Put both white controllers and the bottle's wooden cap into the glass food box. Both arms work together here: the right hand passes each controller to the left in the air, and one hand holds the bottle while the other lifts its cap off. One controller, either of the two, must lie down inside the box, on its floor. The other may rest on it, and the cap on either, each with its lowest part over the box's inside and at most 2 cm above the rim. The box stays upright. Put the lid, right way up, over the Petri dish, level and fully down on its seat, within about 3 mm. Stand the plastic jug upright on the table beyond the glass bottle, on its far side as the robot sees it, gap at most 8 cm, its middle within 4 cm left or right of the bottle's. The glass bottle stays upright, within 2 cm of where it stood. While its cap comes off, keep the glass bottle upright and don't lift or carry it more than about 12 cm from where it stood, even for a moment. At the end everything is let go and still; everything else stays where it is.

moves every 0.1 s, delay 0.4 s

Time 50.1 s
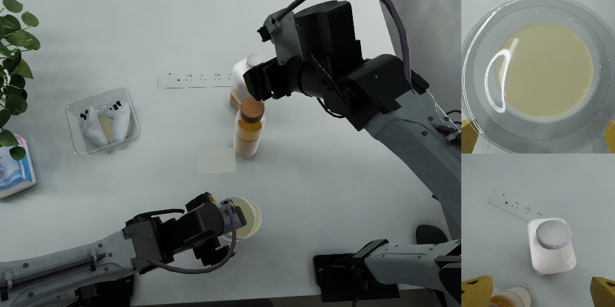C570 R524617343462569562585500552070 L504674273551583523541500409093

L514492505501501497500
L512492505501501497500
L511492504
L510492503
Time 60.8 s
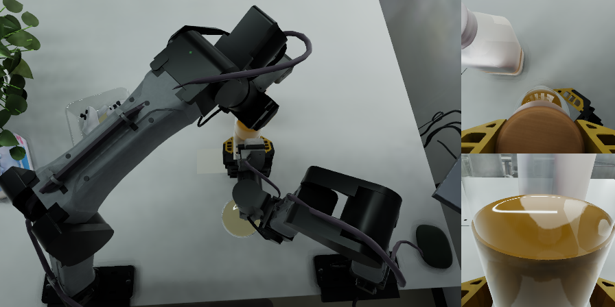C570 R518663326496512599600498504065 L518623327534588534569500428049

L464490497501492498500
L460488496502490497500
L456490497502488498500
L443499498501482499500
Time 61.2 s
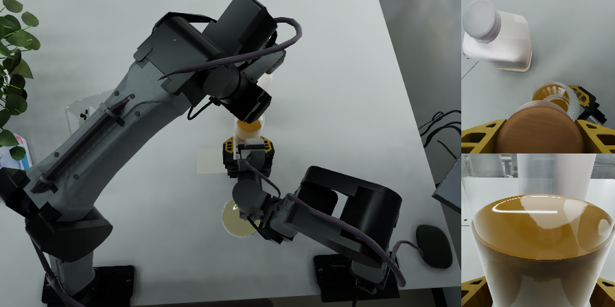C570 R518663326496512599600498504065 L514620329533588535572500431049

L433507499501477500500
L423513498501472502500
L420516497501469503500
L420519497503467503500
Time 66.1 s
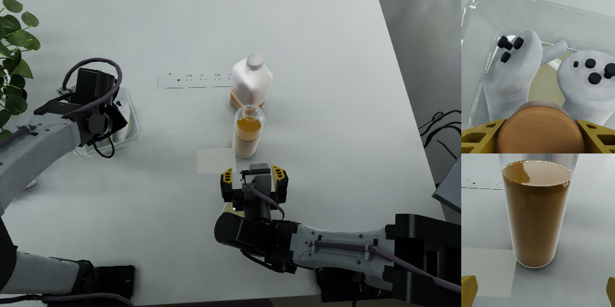C570 R521661305496533594600494507093 L426666334470587540580500560049

R508494498503502499500
R508494498503502499500
R508494498503502499500
R507495499503501499500
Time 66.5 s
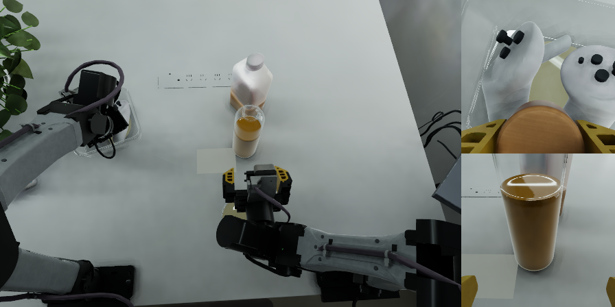C570 R521658304495531595600499506093 L425668334470587538580502560049

R505497499
R503499500
hold
hold
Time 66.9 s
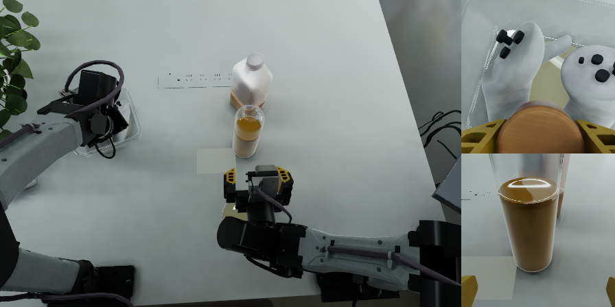C570 R522657303496530595600499505093 L425668334470587538580502560049

hold
hold
L501500500500500500517
L501500500500500500517
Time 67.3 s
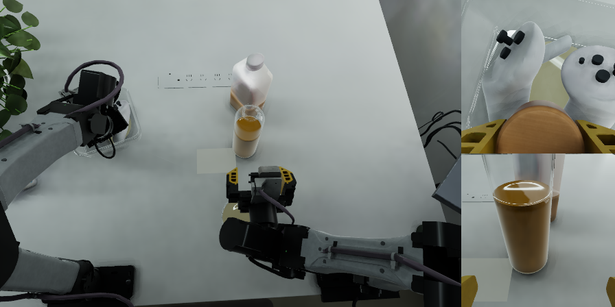C570 R524656303497528596600499504093 L425668334470587538580502560049

L501500500500500500510
hold
hold
hold
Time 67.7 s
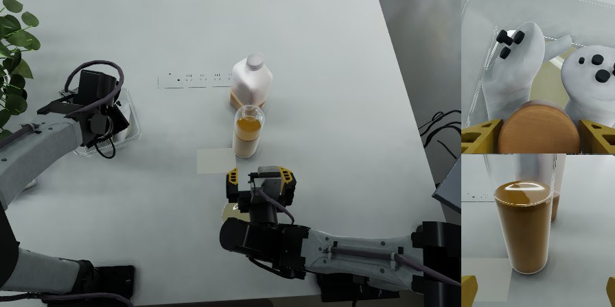C570 R524656303497528596600498504093 L425668334470587538580502560059

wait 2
L500493501
L500486502
L500471504
L500456508
L501446511505500500500
L501442509506499501500
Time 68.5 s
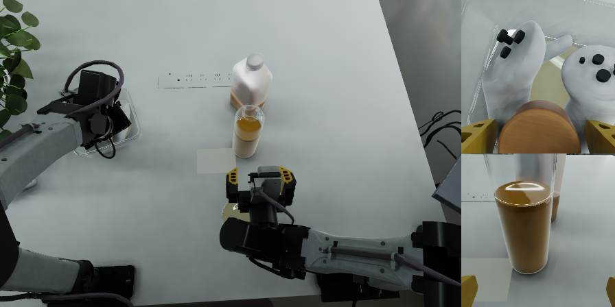C570 R524656303496528596600498504093 L425668333469588537580502561065

L502451498506498503500
L503462489506497506500
L501476479506498504500
L499484474507500501500
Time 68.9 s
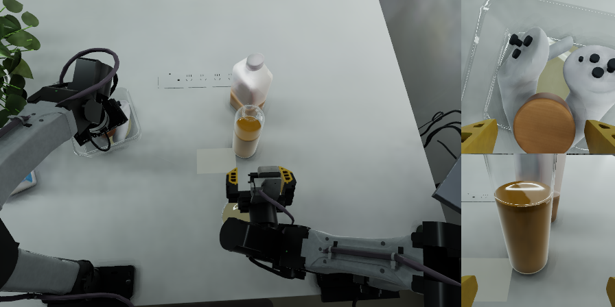C570 R524656303496528596600498504093 L425661333469590532579506560065

L495491475505501498500
L496494482504502497500
L500496491503502497500
L499497494
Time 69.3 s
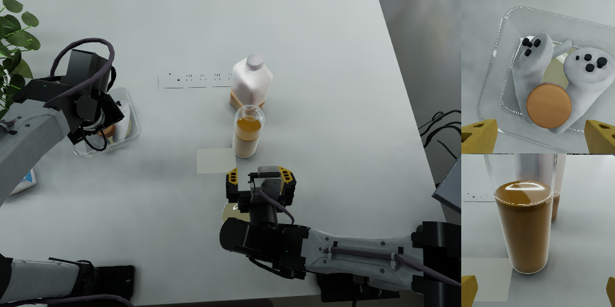C570 R523656303496528596600498504093 L426652329466588534578506562065

L499496497
L499495498
L499495497
L498495497
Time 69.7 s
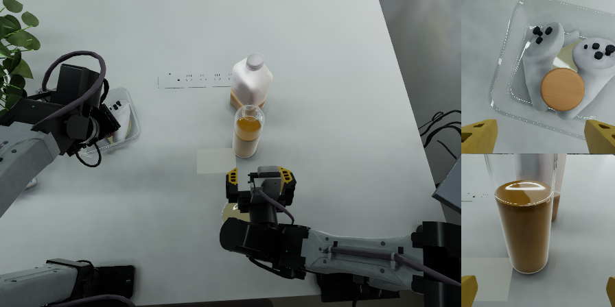C570 R523656303496528596600498504093 L426652324469588536579503562065

L498495498
L499497499
hold
hold
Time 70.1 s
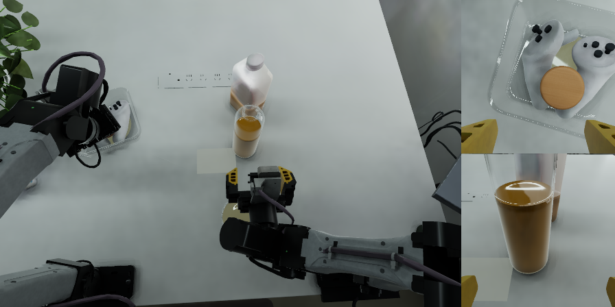C570 R523656303496528596600498504093 L426652323469588537579502562065

hold
hold
hold
hold
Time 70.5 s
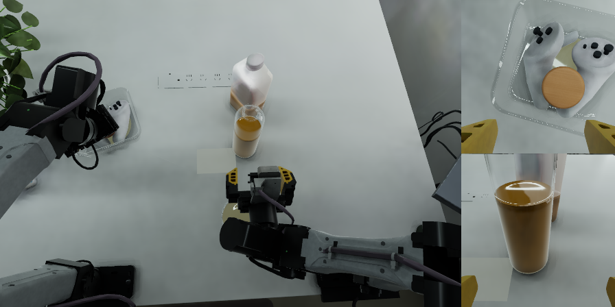C570 R523656303496528596600498504093 L425651323470587538579501561065

hold
hold
hold
hold
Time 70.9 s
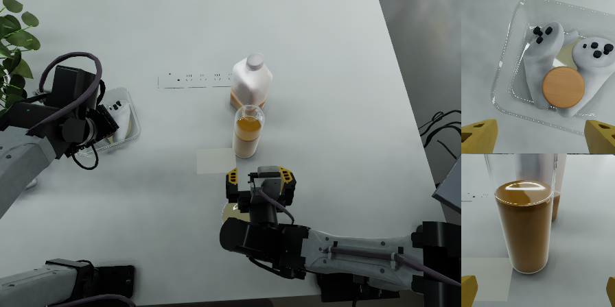C570 R523656303496528596600498504093 L425651323470587538579501561065

hold
hold
hold
hold
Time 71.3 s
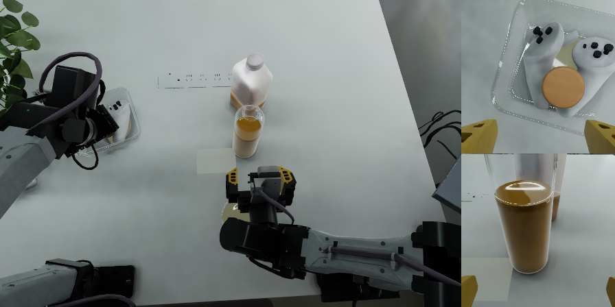C570 R523656303496528596600498504094 L425651323470587538579501561065

hold
hold
hold
hold
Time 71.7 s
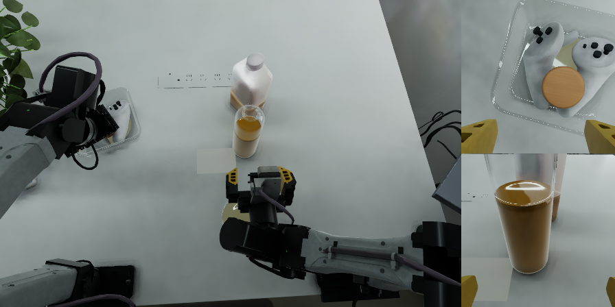C570 R523656303496528596600498504094 L425651323470587538579501561065

done
